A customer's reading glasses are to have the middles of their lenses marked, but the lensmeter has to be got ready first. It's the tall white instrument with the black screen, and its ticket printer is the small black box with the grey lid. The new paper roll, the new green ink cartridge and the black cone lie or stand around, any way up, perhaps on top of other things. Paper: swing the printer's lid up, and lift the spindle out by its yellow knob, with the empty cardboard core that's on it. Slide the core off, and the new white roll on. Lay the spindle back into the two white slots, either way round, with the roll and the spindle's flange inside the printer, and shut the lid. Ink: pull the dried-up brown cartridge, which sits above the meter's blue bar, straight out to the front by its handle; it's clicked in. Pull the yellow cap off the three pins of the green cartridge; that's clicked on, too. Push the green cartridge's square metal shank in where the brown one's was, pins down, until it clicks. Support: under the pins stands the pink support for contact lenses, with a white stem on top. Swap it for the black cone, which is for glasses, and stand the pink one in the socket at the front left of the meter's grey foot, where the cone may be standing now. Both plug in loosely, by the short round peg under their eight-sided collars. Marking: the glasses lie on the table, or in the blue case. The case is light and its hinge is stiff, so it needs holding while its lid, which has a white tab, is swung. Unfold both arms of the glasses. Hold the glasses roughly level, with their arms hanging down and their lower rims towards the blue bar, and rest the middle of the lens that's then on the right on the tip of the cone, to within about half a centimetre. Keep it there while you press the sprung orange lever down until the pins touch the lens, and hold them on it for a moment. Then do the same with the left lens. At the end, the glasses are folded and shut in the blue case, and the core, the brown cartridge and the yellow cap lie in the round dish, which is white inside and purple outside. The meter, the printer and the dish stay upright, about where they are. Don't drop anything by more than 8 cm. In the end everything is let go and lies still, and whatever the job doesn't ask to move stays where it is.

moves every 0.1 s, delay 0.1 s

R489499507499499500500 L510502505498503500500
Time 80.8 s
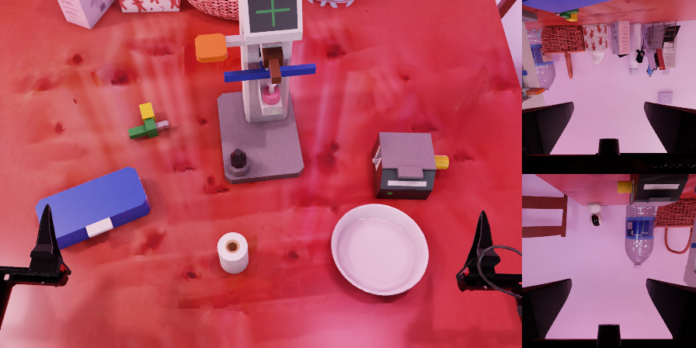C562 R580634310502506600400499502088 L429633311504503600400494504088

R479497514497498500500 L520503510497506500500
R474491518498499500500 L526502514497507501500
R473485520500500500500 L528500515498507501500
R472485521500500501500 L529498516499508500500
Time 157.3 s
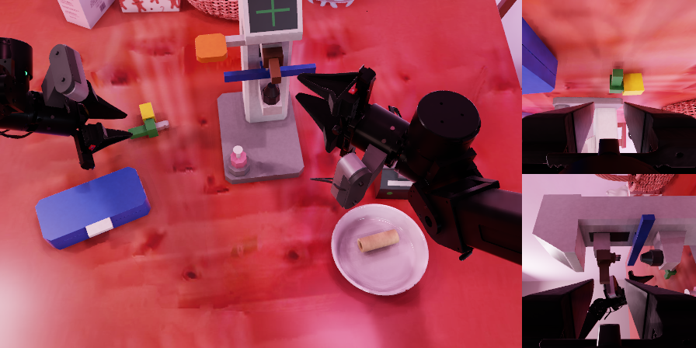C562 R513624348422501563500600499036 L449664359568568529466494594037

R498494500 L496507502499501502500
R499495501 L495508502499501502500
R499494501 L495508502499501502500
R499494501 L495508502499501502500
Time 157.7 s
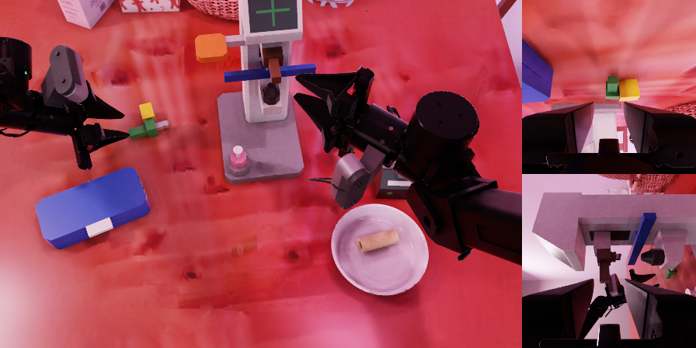C562 R513624348422501562500600499036 L447666360566570528467493594037

R499494500 L496508502499502503500
R499495500 L498506501
R499495501 L499504500
R499494501 L500502499
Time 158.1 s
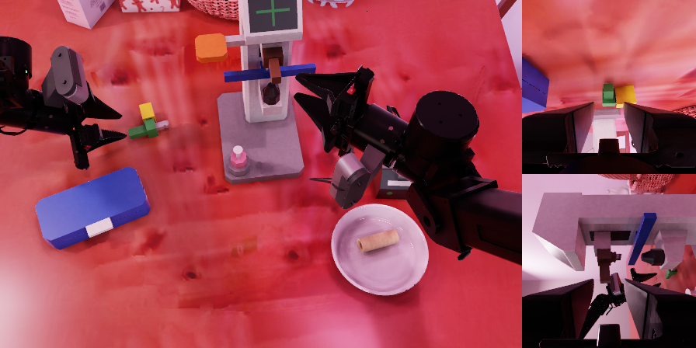C562 R513624348422501562500600499036 L446667361564571527470491595037

R499495500 L501502499
R499495500 L501502499
R499494501 L501502499
R499495501 L501502499
R499495500 L501502499
R499495500 L501502500
R499495501
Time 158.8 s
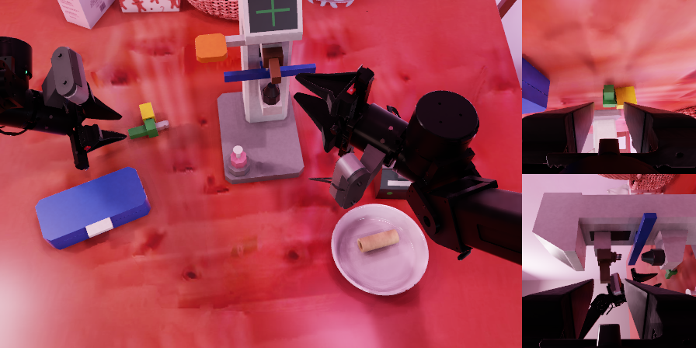C562 R513624348422501562500600499036 L446667361564572527470492595037

R499494501
R499495501
R499495500
R499495500
R499495501
R499495501
R499495500
R499495500
R499495501
R499495501
R499495500
R499495500
R500495501
R499495501
R499495500
R499495500
R499495501
R499495501
R499495500
R499495500
R499495501
R499495501
R499495500
R499495500
R499495501
R499495501
R499495500
R499494500
R499495501
R500495501
R499495500
R499495500
R499495501
R499495501
R499495500
R499495500
R499495501
R499495501
R499495500
R499495500
R499495501
R499495501
R499495500
R499495500
R493494505 L504506502
R488494509 L508510503
R489495508 L507509503
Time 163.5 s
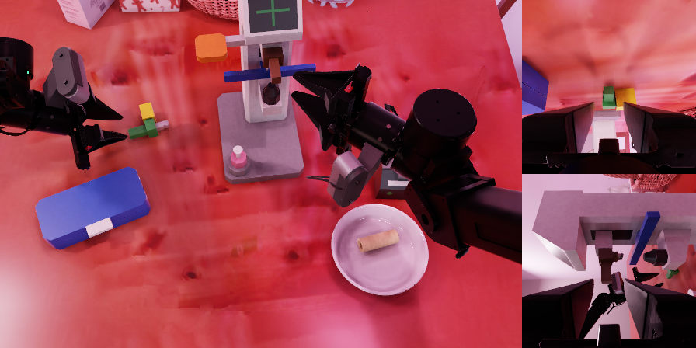C562 R510623349421500561500600500036 L447669361565571527469493595037

R492497507 L506508503
R492496507 L505509503
R492496507 L505509503
R493496506 L504508502
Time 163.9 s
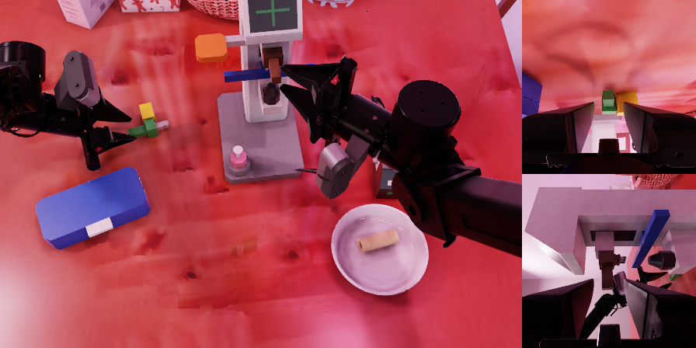C562 R507623351421500561500600500036 L450672362565571526470493595037

R496496505 L501505502
R496497505 L502506502
R494497505 L503507502
R493497506 L504508502
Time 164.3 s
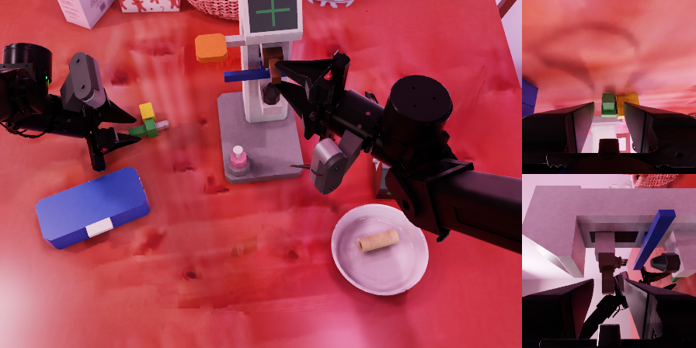C562 R506623352421500562500600500036 L451673363566571526470493595037

R495496504501500501464 L501506501500499501464
R498496503501500501464 L500504500500499501464
R500496502501500501478 L499503500500499501479
R500498502500500501487 L499503500500499502487
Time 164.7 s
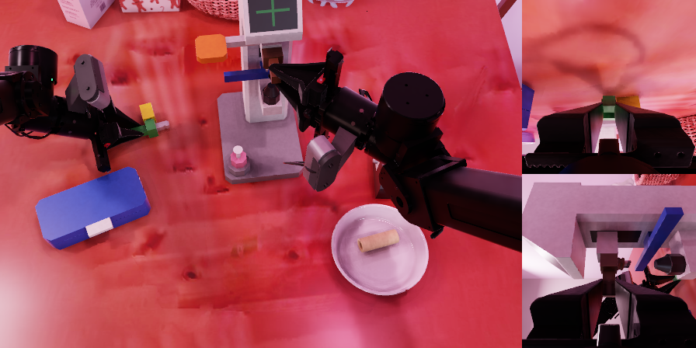C562 R505622353421499561500600501014 L452674363566570527469493595014

R500499502500500501487 L499503500500499502487
R500499502500500501487 L498503500500500502487
L498502500
R500499502 L498502499
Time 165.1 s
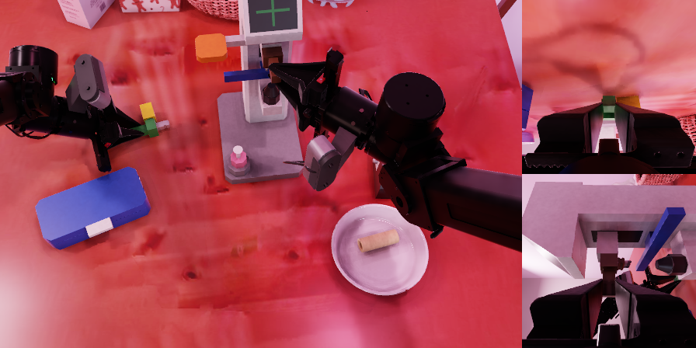C562 R505622353421499561500600501014 L452674363566570527469493595014

L498503500
L498503500
L498503500
L498503500
L498503500
L498502500
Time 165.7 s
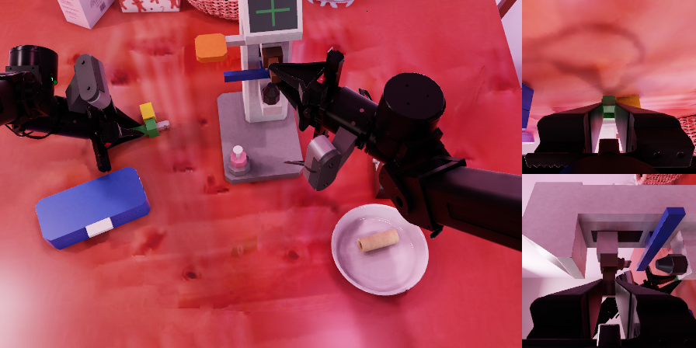C562 R505622353421499561499600501014 L452674363566570527469493595014

L498502500
L498502500
L498502500
L498502500
L499502500
L499502500
R501499496 L499496500
R502499490 L499489500
R503500484 L499480499
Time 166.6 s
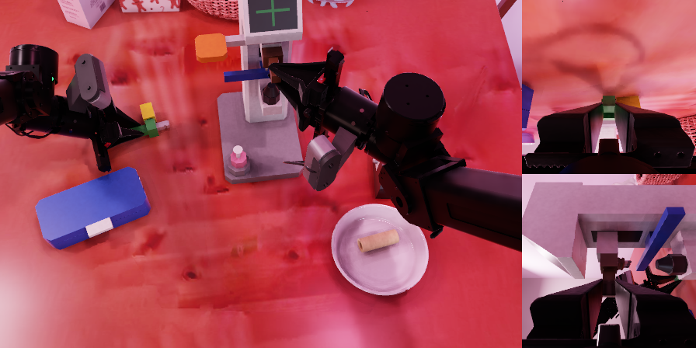C562 R505622352421499562499600501014 L451674363564572526469493595014

R503500481 L501471500
R504501474499500499490 L502470501
R506503468498500498490 L503474500501500497490
R511509467495501493490 L503484499
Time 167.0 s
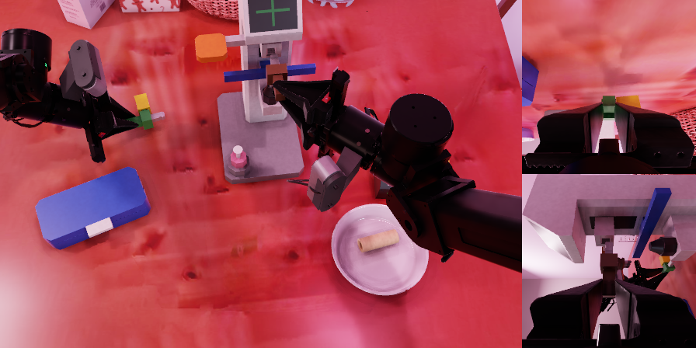C562 R506623343421501562500600499014 L451666363563573526469493595014

R515516470492503488490 L503489500501500497490
R512515480493503490490 L503492501501501497490
R513519480492503489490 L503492501501501497490
R516522475491503487490 L503492501501501497490
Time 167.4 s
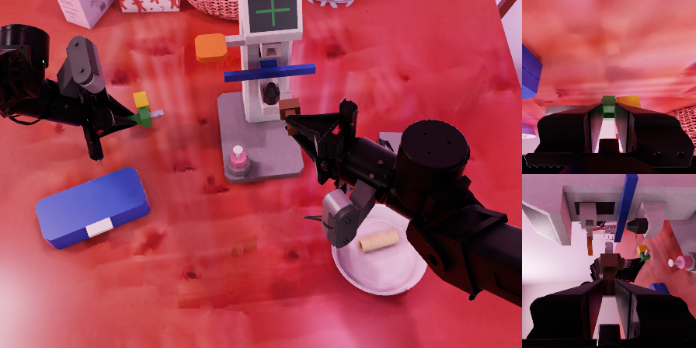C562 R511628335425517564512599488014 L451665363563573526469493595014

R512516480493502489490 L504493501501501497490
R512519480492502488490 L504493501501501497490
R515522476490503487490 L503494501502500497490
R513517480492502490490 L503494501502500497490
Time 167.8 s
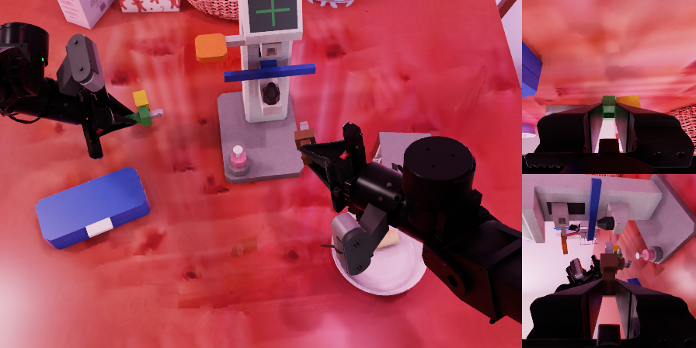C562 R516635327432535565526594476014 L451665363563573526469493595014

R514518479492502489490 L503494501501501497490
R516520475491503487490 L503493502501501497490
R512516479493502490490 L504493502501501497490
R514519479492502489490 L504495501501500497490
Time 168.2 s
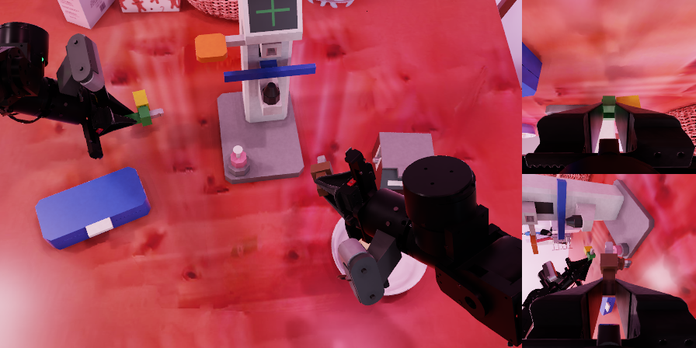C562 R521642319441551562537586464014 L451665363563573526469493595014

R516520475490503487490 L503495500501500497490
R513516479492502490490 L503494501502500497490
R514517479491503490490 L503494501502501497490
R515518476491503489490 L503493501502501497490
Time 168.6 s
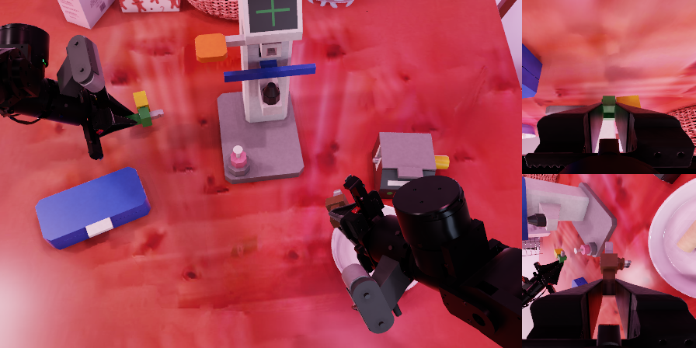C562 R526649312452566558547575453014 L451665363563573526469493595014

R512515480492502491490 L503493501501501497490
R509517486494502494490 L504493501501501497490
R506519489496501496490 L504493501501501497490
R504520490497500497490 L503494501502501497490
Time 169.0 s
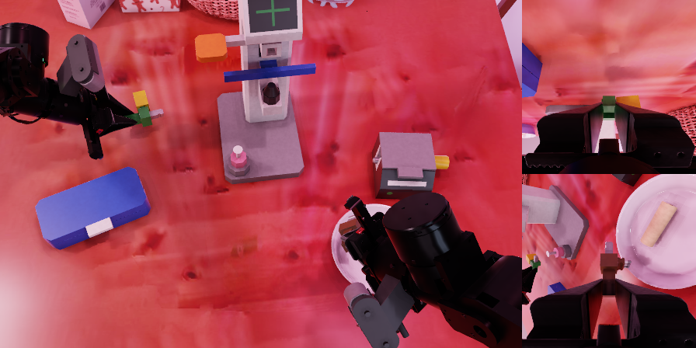C562 R530656306462576553553565445014 L451665363563574526469493595014

R501516495 L503494501502500497490
R499512499 L503494501502500497490
R498509499 L503493501501501497490
R497507500 L503492502501501497490
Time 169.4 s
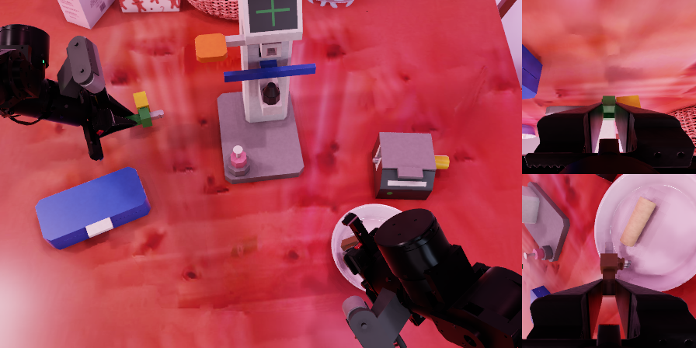C562 R531662305464578552554563444014 L451665363563573526469493595014

R497506500 L503492501501501497490
R498503499 L504494501501501497490
R498503499 L504494501502501497490
R498504499 L503494501502500497490
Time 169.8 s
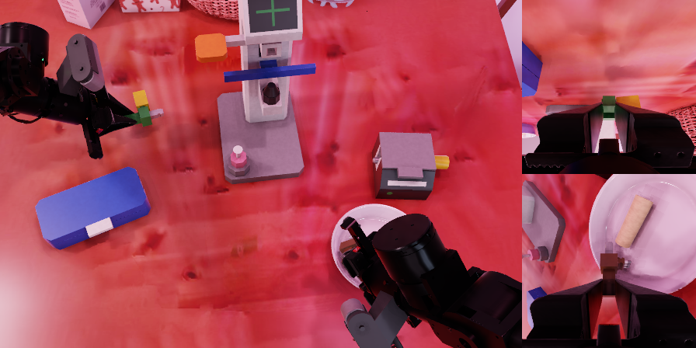C562 R531664305464577552554563444014 L451665363563574526469493595014

R498506499 L503495501502500497490
R498504499 L503494501501500497490
R498501499 L503493501501501497490
R498498499 L503493501501501497490
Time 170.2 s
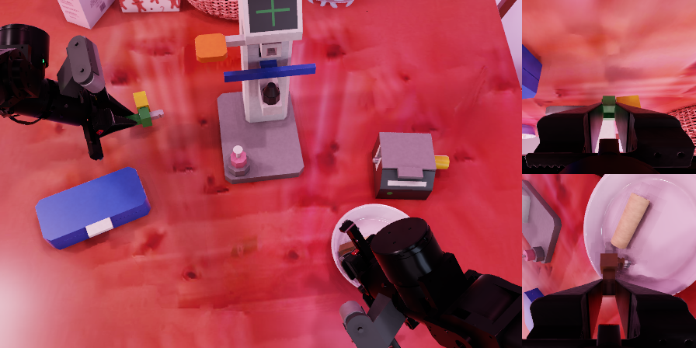C562 R531666305464577552554563444014 L451665363563573526469493595014

R498498499 L504493501501501497490
R498499499 L504493501502500497490
R498499499 L503494501502500497490
R498498499 L503493502502500497490
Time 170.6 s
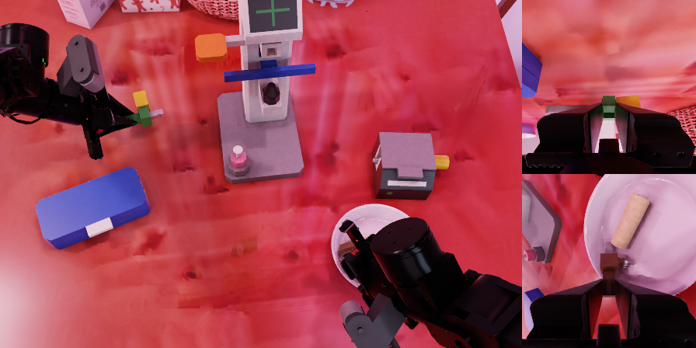C562 R531667305464577552554563444014 L451665363563573526469493595014

R498498499 L503493502501501497490
R498498498 L503493501501501497490
R499498498 L503493501501501497490
R499498499 L504494500501501497490
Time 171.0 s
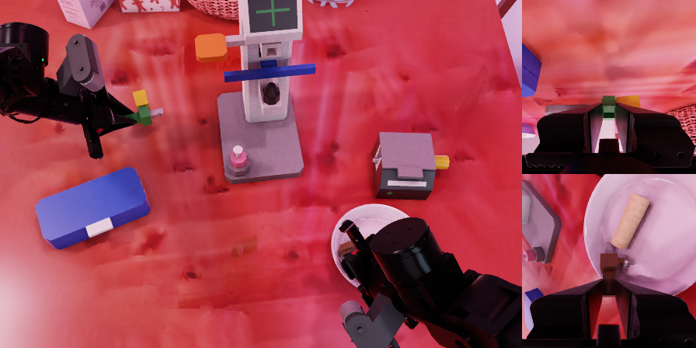C562 R531666305464577552554563444014 L451665363563573526469493595014

R498498498 L504494501501501497490
R498499498 L503494501502501497490
R499499498 L503494501502500497490
R499499499500499501514 L504494501501501497490
R498498498500499501512 L503494501501501497490
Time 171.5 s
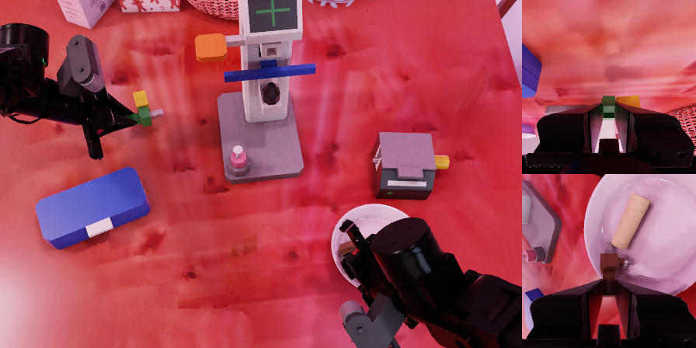C562 R531666305464577552554563444015 L451665363563573526469493595014

R498498498500499501509 L503493501501500497490
R498498498 L504494501501501497490
R498498499 L503494501501501497490
R498498499 L503494501501500497490
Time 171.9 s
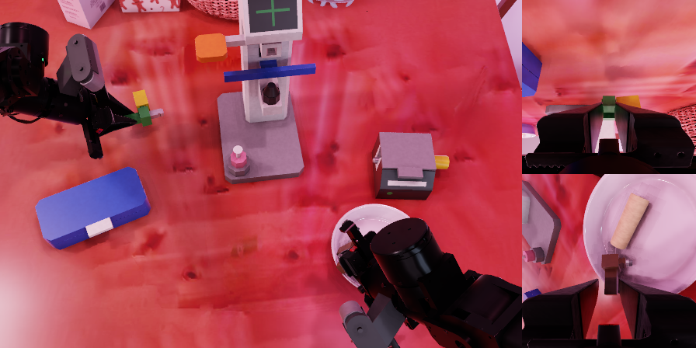C562 R531667305464577552554563444024 L451665363563573526469493595014

R498498499 L504495500501501497490
R498498499 L503495501502501497490
R501490496 L503495501501500497490
R503482492 L503495501501501497490
R503471491 L503494501501501497490
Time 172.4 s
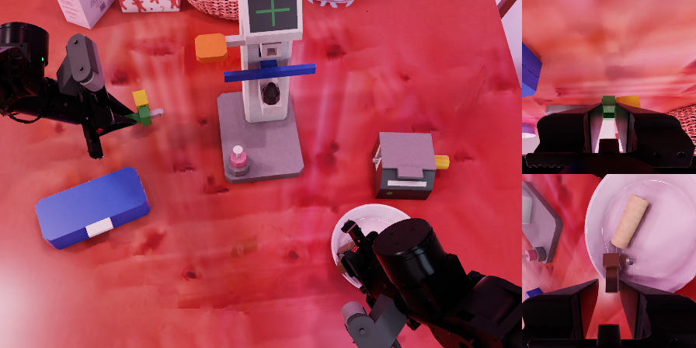C562 R532663304463577553553564444024 L451665363563573526469493595014

R503466492 L504494501501501497490
R502473494 L504494501502500497490
R490480500498494502500 L508491494500500495490
R478481506498490505500 L511488487499500492490
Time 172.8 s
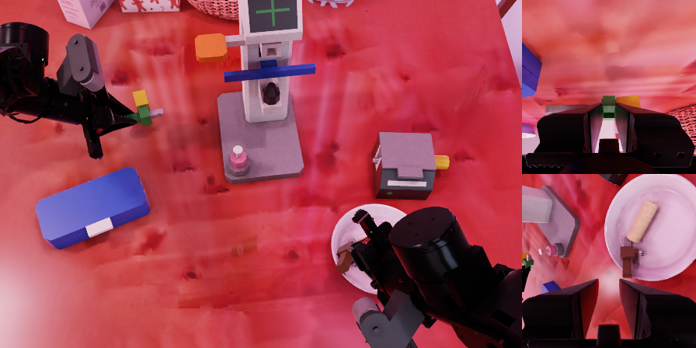C562 R531653303462577552554564445024 L451665362563574526468494595014

R475480507499489507500 L513485487499500491490
R472483508499488507500 L519481481498500488490
R469486511499486507500 L523477475497500486490
R469487511500486508500 L523476474497500486490
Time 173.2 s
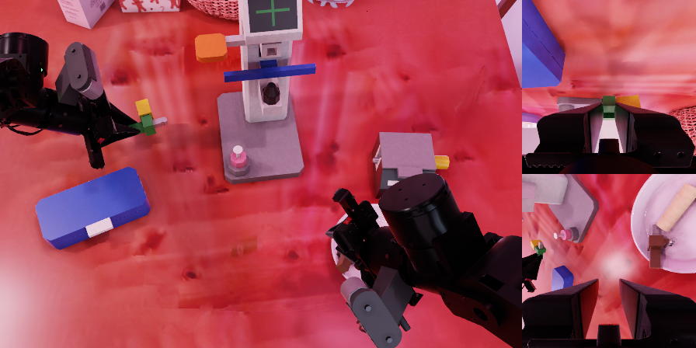C562 R522647307450575544556567451024 L455661354568569523467501594014

R469487511500486508500 L523476474497500486490
R467486511500486508500 L523476472497500485490
R468486511500487508500 L524475472497500485490
R469486511499487508528 L524475472497500485490
